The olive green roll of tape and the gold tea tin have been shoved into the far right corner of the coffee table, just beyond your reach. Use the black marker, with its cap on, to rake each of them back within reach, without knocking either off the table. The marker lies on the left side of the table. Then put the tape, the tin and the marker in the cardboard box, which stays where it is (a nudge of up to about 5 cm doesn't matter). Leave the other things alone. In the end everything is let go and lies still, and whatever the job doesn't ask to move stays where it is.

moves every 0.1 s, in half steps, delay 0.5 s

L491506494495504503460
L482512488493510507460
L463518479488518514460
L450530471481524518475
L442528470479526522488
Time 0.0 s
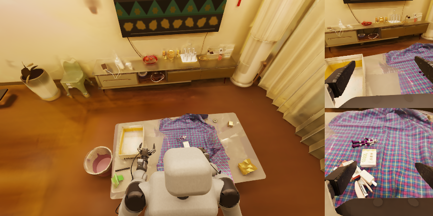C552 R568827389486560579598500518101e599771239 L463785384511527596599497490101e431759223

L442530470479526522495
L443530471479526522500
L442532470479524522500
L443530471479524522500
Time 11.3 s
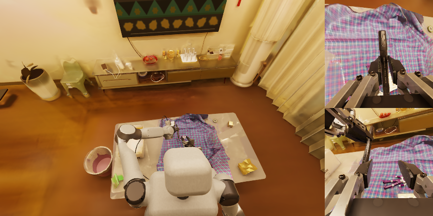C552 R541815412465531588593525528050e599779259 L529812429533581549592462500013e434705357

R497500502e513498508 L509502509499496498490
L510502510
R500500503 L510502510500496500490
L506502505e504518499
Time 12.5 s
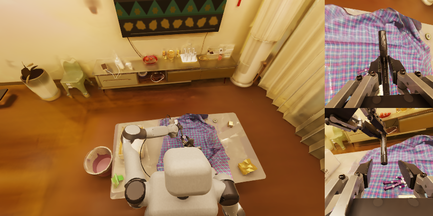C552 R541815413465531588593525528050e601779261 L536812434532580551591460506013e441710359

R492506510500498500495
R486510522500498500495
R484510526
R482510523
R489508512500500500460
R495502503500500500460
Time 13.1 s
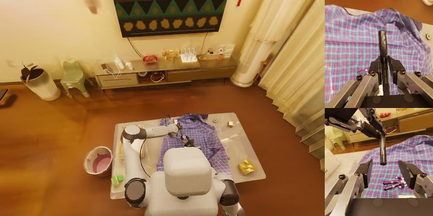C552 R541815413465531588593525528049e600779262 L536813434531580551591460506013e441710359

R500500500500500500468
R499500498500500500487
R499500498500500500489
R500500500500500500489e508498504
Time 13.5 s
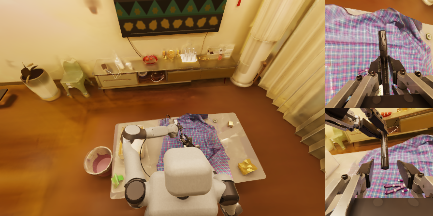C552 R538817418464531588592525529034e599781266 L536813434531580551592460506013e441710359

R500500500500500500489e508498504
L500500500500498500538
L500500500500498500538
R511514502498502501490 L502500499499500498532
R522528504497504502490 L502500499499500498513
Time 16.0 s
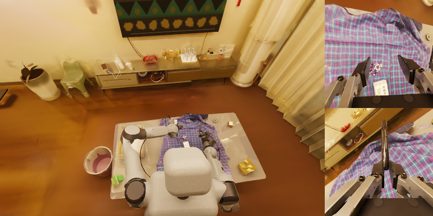C552 R587823434493542590583553481013e597782274 L536813434531580551591460507050e441710359

R570492527495518511490
R569496525492518510490
R569498525492516510490e513492542
R568498528494516512490e515490543
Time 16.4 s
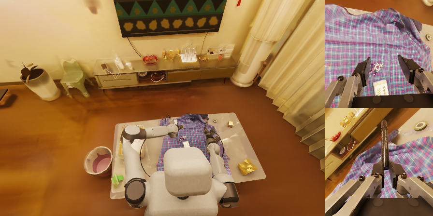C552 R601822439501547588576557469013e597782280 L536813434531580551591460507050e441710359

R573504524492516510490
R569506525494516509490
R570510524494516509490
R568514523494514509490
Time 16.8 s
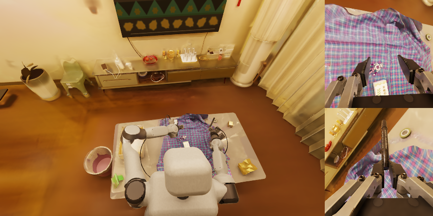C552 R614822444508552585566561457013e597782287 L536813434531580551591460507050e441710359

R570514524494514509490
R569518522494514509490
R567520522496514508490
R561522518496512508490
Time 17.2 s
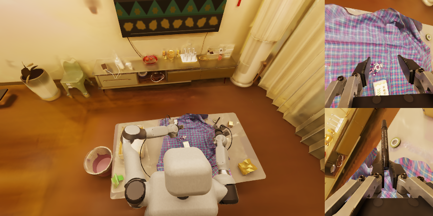C552 R627823449513556582556563447013e598780296 L536813434531580551591460507050e441710359

R542516512496508505490
R537510511498508504490
R532510511498506504490
R533508509498506504490
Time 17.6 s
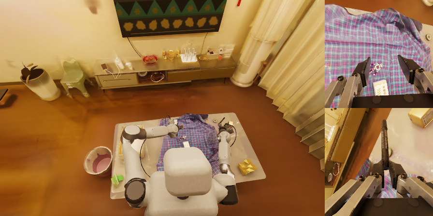C552 R642827454518561577546564439013e600777306 L536813434531580551591460507050e441710359

R527506508498506504490
R520506508
R515502504
R517502503498504501490
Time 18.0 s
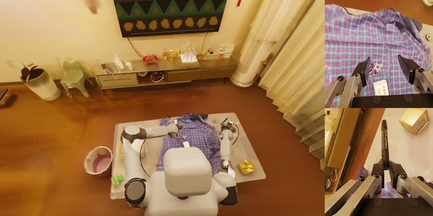C552 R648830456519563575541565436013e601774312 L536813434531580551591460507050e441710359

R515502504
R516500506500504503490
R520504503
R515502504
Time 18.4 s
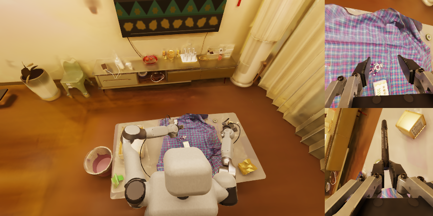C552 R653831457520564574538565434013e602772316 L536813434531580551591460507050e441710359

R510500500
R506496501
R504496502
R503496500
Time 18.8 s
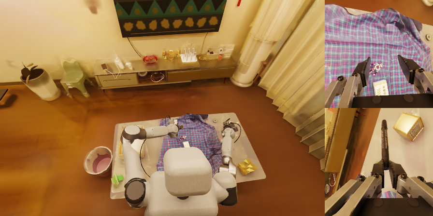C552 R655832458520565573536565433013e603771318 L536813434531580551591460507050e441710359

R504496499
R504498499
hold
hold
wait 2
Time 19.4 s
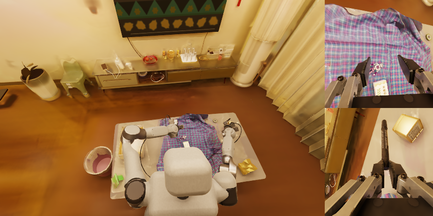C552 R656833458520565573536565433013e603770319 L536813434531580551591460507050e441710359

R501512512499500498490
R501524522496500498490
R499536523495500496490
R501542519
R499548508
R498550501
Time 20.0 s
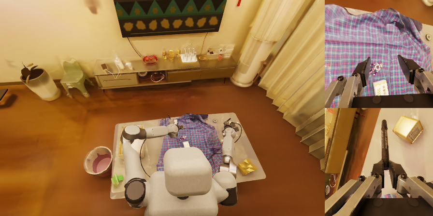C552 R657833459521565573536565433013e604769320 L536813434531580551591460507050e441710359

R497542500
R497536500
R504520495
R511508488501504502490
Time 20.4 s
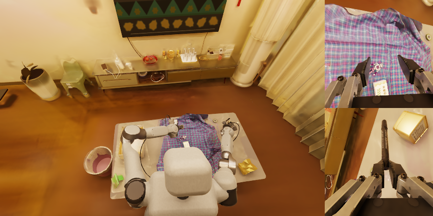C552 R657839463522565572537563432013e603765327 L536813434531580551591460507050e441710359

R515500490509516506490
R514500495515524511490
R504502499516528513490
R509502499515532511490
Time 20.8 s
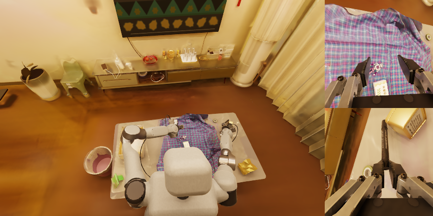C552 R657846463522566572537563431013e603762331 L536813434531580551591460507050e441710359

R509504496512534511490
R510504498511536509490
R514500495509536506490
R511502488508536504490
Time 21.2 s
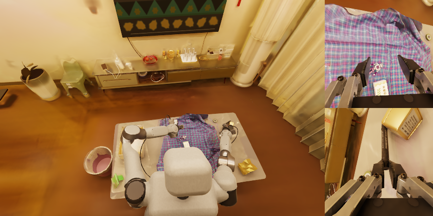C552 R661846462530561574522570433013e600763331 L536813434531580551591460507050e441710359

R513502474508536504490
R512504465509534506490
R514502461507536503490
R516502460503536500490
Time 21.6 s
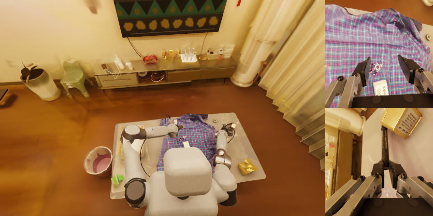C552 R664846460544557570504576435013e596764333 L536813434531580551591460507050e441710359

R503502456501526502490
R498500448500518503490
R500502434500512500490
R503494434502508499490
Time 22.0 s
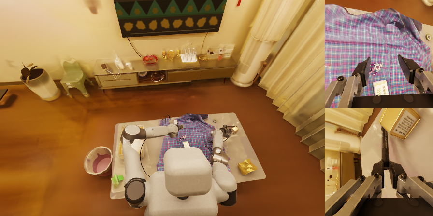C552 R669846452562554557484580442013e590763336 L536813434531580551591460507050e441710359

R503492432503506498490
R502492430503506498490
R501496443500506497490
R500494458
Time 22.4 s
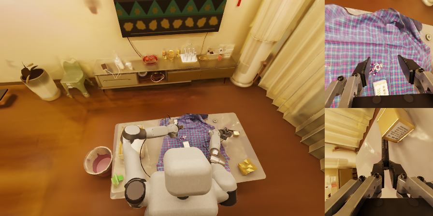C552 R669848443569555547474579445013e585767333 L536813434531580551591460507050e441710359

R487482492
R475474513500496500490
R458470537498484501490
R449472543497474500490
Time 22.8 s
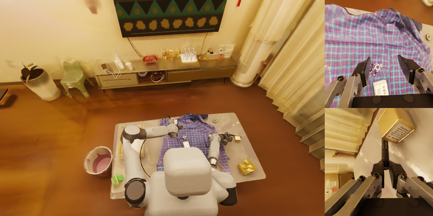C552 R669848428572554543472580446013e580777318 L536813434531580551591460507050e441710359

R447476542496468498490e526510467
R445478543495466496490e537508466
R448476544495464496490
R443480545494464499490
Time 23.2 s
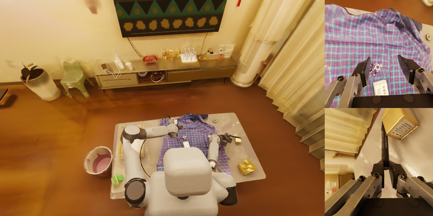C552 R666844428571555545473579445013e579779314 L536813434531580551591460507050e441710359

R447482542496466498490
R445484543496468498490
R442490543494468499490e540490498
R443492545494466499490e545488505
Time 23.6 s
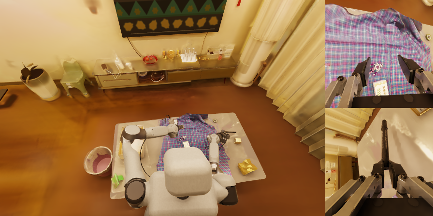C552 R655840437559556558487577438013e583780309 L536813434531580551591460507050e441710359

R446494548495466496490
R441498549496468498490
R445502543496470498490
R455504537496474498490
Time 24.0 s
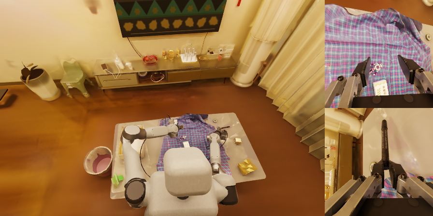C552 R643838446544559568502575434013e588780307 L536813434531580551591460507050e441710359

R465504527497482500490
R472502522497484500490
R476502522497486500490e515488518
R482500520498488501490
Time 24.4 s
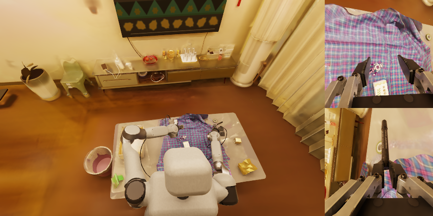C552 R631837456528561575520572434013e594778310 L536813434531580551591460507050e441710359

R482500515497490500490
R485502510499492498490
R487500509500494500490
R491502509498494501490
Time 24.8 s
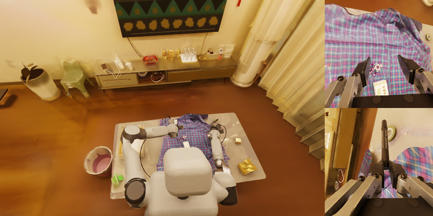C552 R624838461518562576529571436013e596776314 L536813434531580551591460507050e441710359

R491498511499494498490
R489498512499494498490
R490500507
R495498503
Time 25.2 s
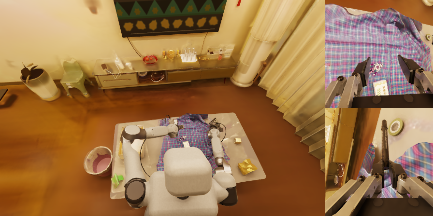C552 R621838464513563577533570437013e598774316 L536813434531580551591460507050e441710359

hold
hold
hold
R495508511
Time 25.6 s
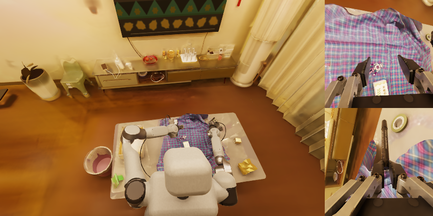C552 R619839466510564576535569437013e598773318 L536813434531580551591460507050e441710359

R492518520
R491532519500498500490
R495540513
R501538504
R500530500
R507516495501504502490
